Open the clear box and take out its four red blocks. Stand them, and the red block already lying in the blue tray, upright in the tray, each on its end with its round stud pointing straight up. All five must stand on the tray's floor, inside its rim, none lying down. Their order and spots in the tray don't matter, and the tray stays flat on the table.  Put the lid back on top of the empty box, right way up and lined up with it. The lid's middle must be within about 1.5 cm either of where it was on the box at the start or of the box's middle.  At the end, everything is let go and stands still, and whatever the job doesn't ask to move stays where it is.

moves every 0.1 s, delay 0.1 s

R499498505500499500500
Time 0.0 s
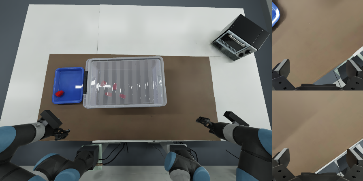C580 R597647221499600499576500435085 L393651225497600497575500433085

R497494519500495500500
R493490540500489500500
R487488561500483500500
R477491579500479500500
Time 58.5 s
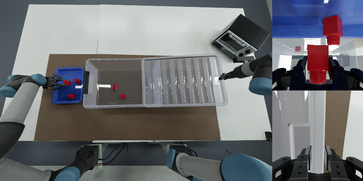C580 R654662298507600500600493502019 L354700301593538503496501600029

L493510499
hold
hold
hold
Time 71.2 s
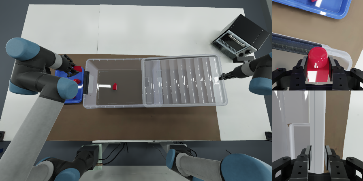C580 R654662298507600500600493502019 L402652312502599516472485595030

L491508503498498503490
L470529509492492510490
L440557515484485520490
L412580516477480530490
L393590511473479536490
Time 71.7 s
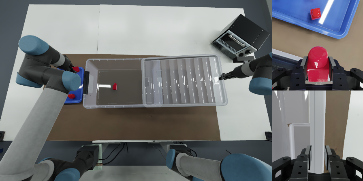C580 R654662298507600500600493502019 L388665316484599503463491592029

L385590505472482539490
L389583499473487538490
L402572496475493534490
L423557495480497527490
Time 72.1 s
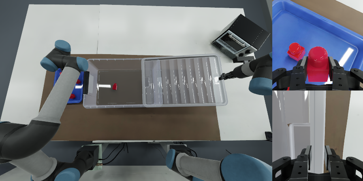C580 R654662298507600500600493502019 L348695318444576466446499584029

L450538497487499517490
L478519498494500508490
L494508499
L499504499
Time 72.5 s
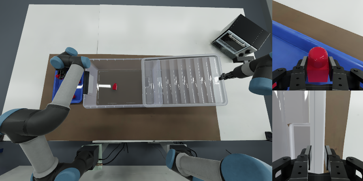C580 R654662298507600500600493502019 L332706317431557455445500584029

L500504499
L500504499
L500503499
L500502500
hold
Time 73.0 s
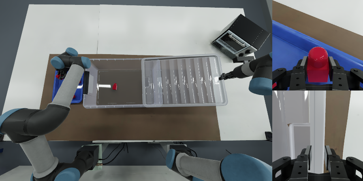C580 R654662298507600500600493502019 L332707317431557455445500584029

hold
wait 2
L500506500
L500512500
L500510500
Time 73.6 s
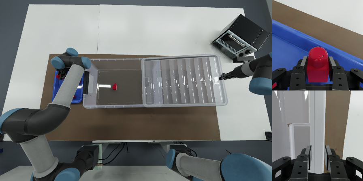C580 R654662298507600500600493502019 L332708317431556455445500584029

L500508500
L500506499
L500507499
L500506500
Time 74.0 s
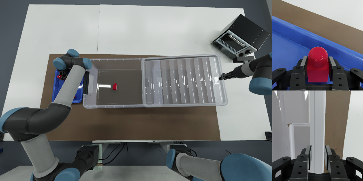C580 R654662298507600500600493502019 L332711317431556455445500584029

L500504500501500500526
L500502500501500500526
L500500500501500500526
L500498501500500499519
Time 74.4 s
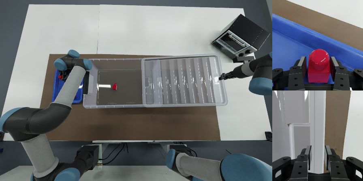C580 R654662298507600500600493502019 L332713317431557455445500584042

L500498501500500499507
hold
hold
hold
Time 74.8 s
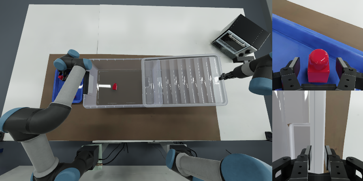C580 R654662298507600500600493502019 L332713317431557455445500584055

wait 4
L500493500
L500487500
L500482500
L500482500
L500481500
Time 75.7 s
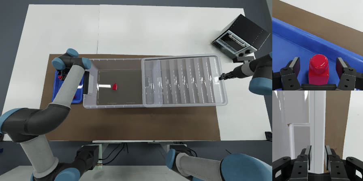C580 R654662298507600500600493502019 L332709317431557455445500584055

L500481500
L500483501
L500489501
L500494500
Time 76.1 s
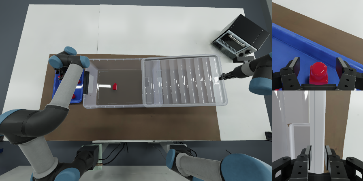C580 R654662298507600500600493502019 L332703317431557455445500584055

L500497500
L500498500
hold
hold
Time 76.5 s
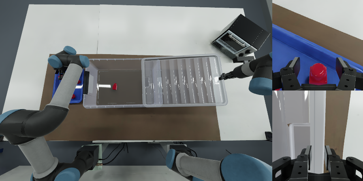C580 R654662298507600500600493502019 L332703317431557455445500584055

hold
L518488501503499500500
L565460503510495497500
L625423498517491493500
L601439496513492494500
L618427482514491492500
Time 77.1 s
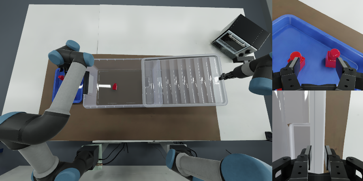C580 R654662298507600500600493502019 L358686316438566458439493579055

L630418466515489490500
L613427470513491492500
L588441466509492493500
L559460473505495495500
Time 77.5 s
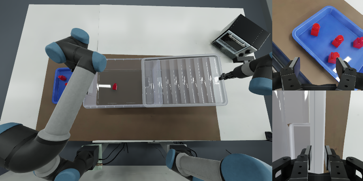C580 R654662298507600500600493502019 L397661306450578463429488570055

L549468477504496495500
L514492494
hold
hold
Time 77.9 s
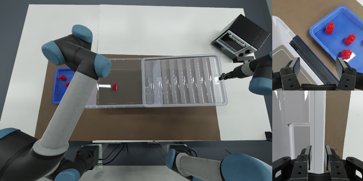C580 R654662298507600500600493502019 L410652300455582464426489566055

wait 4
L510513501500496499500
L534546502500486497500
L565586502500473494500
L588615498498464493500
L593620492496461493500
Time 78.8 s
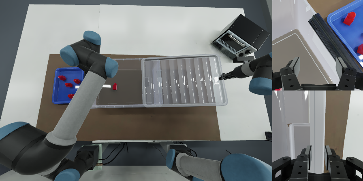C580 R654662298507600500600493502019 L425671300468584456413492549055

L581605488494466495500
L554572488494476497500
L524535493496489499500
L505512497498497500500
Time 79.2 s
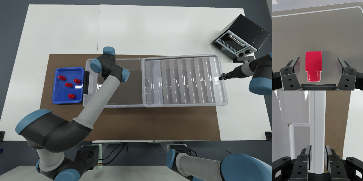C580 R654662298507600500600493502019 L452703297493582444401500513055

L499504499
L499504499
L499503499
L499503499
L500502499
hold
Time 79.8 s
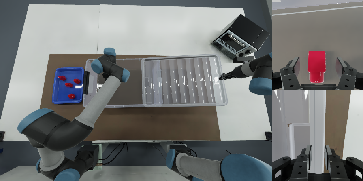C580 R654662298507600500600493502019 L452705297493582443401500512055

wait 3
L500507499
L500512498
L501516498
L501514499
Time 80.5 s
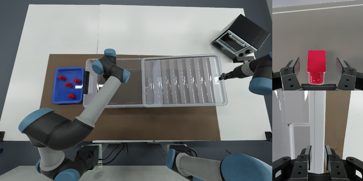C580 R654662298507600500600493502019 L452708296493582443401500512055

L502514499
L501508500
L501507500
L501506500
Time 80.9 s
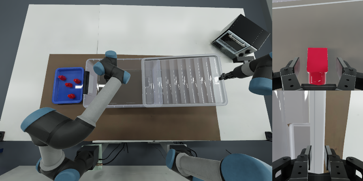C580 R654662298507600500600493502019 L452712296493582443401500512055

L501507500
L501505500
L500503501
hold
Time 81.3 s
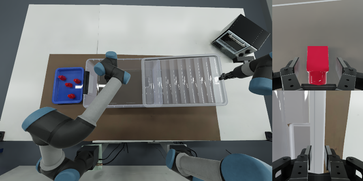C580 R654662298507600500600493502019 L452714296493582443401500512055

L500500500501500500460
L501500500501500500460
L501499501501500500460
L501498501500500500461
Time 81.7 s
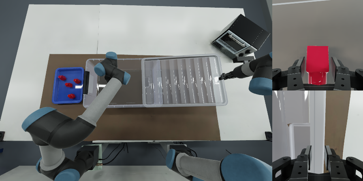C580 R654662298507600500600493502019 L452715295493582443401500512035

L500498501500500500470
L500499500500500500470
L500500501500500500470
hold
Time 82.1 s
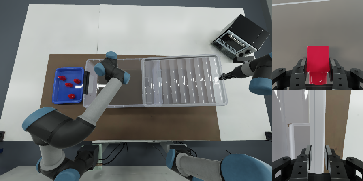C580 R654662298507600500600493502019 L453714296493582443401500512030

hold
hold
hold
L500494500
L500488500
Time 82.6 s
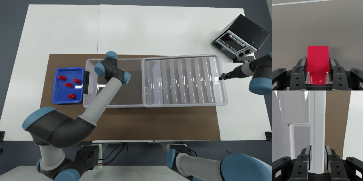C580 R654662298507600500600493502019 L453714296493582443401500512030

L500483500
L500481500
L500480501
L500486501
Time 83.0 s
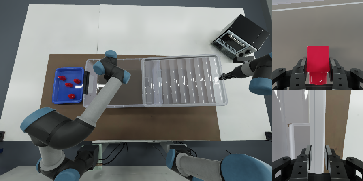C580 R654662298507600500600493502019 L452710295493581442401499512030

L501491501
L500495501
L500496501
L500496501
L501496501
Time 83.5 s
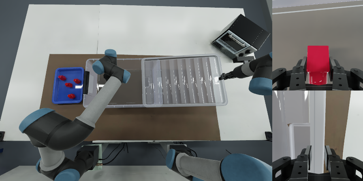C580 R654662298507600500600493502019 L452708295493581442401499512030

L500497501
hold
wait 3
L498495500501501499490
L490484501504503496490
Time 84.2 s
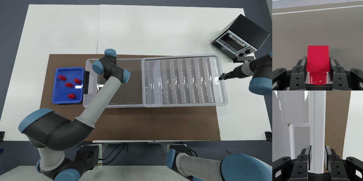C580 R654662298507600500600493502019 L453707296493582443401500512030

L479467502508507493490
L467450501512510490490
L457437497515513489490
L447429492518515488490
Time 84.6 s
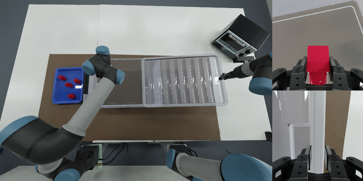C580 R654662298507600500600493502019 L445693296496588452403507521030

L440425485521517489490
L435424478522519490490
L433427470523519492490
L433433464523519494490
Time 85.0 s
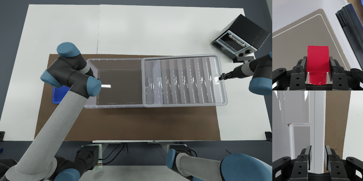C580 R654662298507600500600493502019 L423666291502597477411512545029

L437442459523518497490
L442451458521517499490
L449461459519515501490
L458471464516512502490
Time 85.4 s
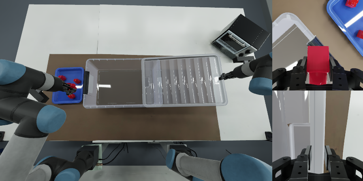C580 R654662298507600500600493502019 L400644277504600505424500565029

L469481471512509502490
L481490482507505502490
L491498492503502501490
L497502498
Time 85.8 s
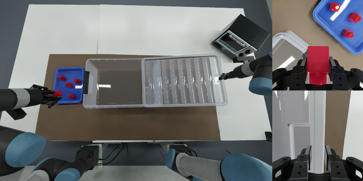C580 R654662298507600500600493502019 L390636267503598519432488572029

L500504500
L500503500
L500503500
L500502500
L500502500
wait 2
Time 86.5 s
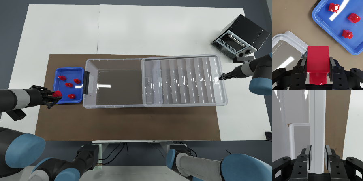C580 R654662298507600500600493502019 L389637267503598519432488572029

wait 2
L499505503499501499490
L497516511498502496490
L493533521498503491490
L487549531498504486490
L479563536499505482490
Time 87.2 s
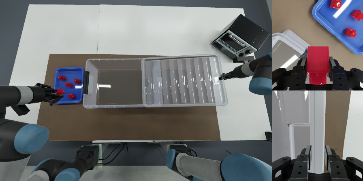C580 R654662298507600500600493502019 L388644272510598517433494574029

L469573538502506479490
L459579534506507476490
L449581527510506475490
L443579518513505476490
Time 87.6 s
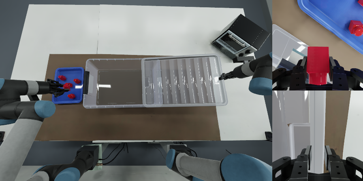C580 R654662298507600500600493502019 L376671285538591519440509579029

L439574508516503478490
L440566497518502480490
L445556489519501483490
L453544484518500487490
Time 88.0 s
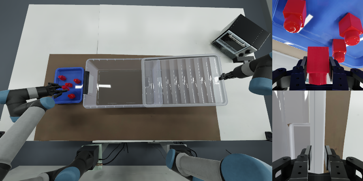C580 R654662298507600500600493502019 L355697288562571533446508583029

L464532485515499491490
L478520488509499495490
L491509495504499498490
L498503498
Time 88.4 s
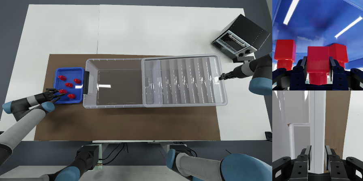C580 R654662298507600500600493502019 L343707283569558545445500584029

hold
hold
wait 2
L499506500
L498511499500500499490
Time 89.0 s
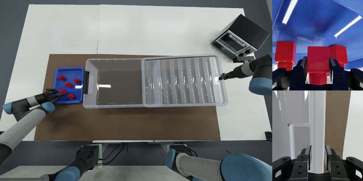C580 R654662298507600500600493502019 L343708283568557545445500584029

L498510499
L499507500
L499505501
L499506501
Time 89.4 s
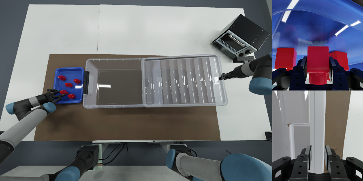C580 R654662298507600500600493502019 L342711283569557545445501584029

L499504501
L500502502500500500526
L500500502500500500526
L500499502500500500526
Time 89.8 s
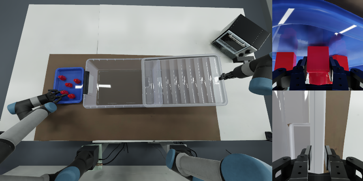C580 R654662298507600500600493502019 L342713283569557545445501584033

L499499501500500500519
L499499501500500500507
hold
hold
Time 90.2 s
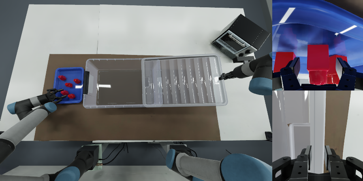C580 R654662298507600500600493502019 L342713283569557545445501584055

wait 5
L500494500
L500488500
L500482501
L500481501
L500481501
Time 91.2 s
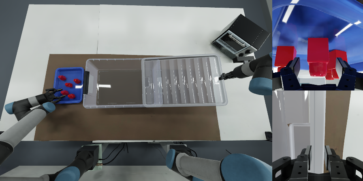C580 R654662298507600500600493502019 L342709283569557545445501584055

L500481500
L500483501
L500488501
L500494501
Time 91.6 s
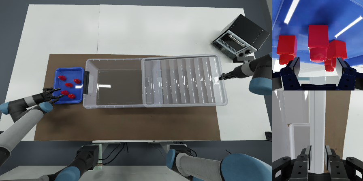C580 R654662298507600500600493502019 L342704283569557545445502584055

L500496500
L500497500
L500497500
L500497500
L500498500
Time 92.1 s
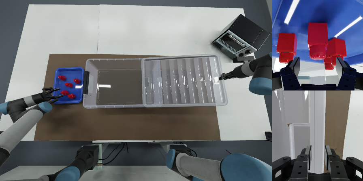C580 R654662298507600500600493502019 L342703283569557545445501584055

hold
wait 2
L498496500
L493484499
L485468498
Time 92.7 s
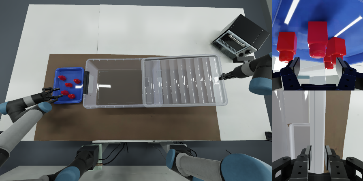C580 R654662298507600500600493502019 L342702283569557545445501584055

L479451495
L475440492
L476433487
L478433484
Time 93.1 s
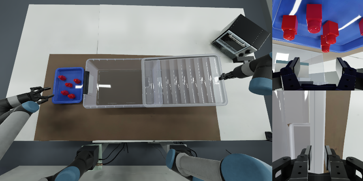C580 R654662298507600500600493502019 L335685281569557544445501584055

L482438482
L487449484
L492466488
L496484495
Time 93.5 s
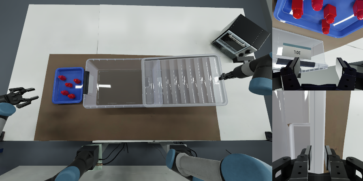C580 R654662298507600500600493502019 L329664275569557545445501584055

L498496499
hold
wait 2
R484500502
R446500506
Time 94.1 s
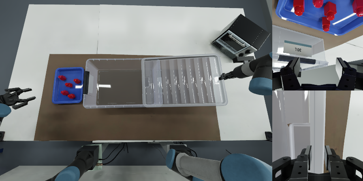C580 R654662298507600500600493502019 L329662274569557545445501584055

R400500506
R372499501
R377499493
R412499491
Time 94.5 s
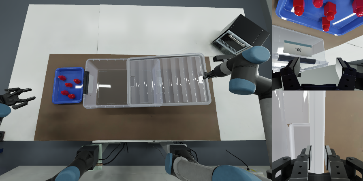C580 R620662300507600499600493502019 L328662274569557545445501584055

R458499494
R488498498
R498498499
R499498499
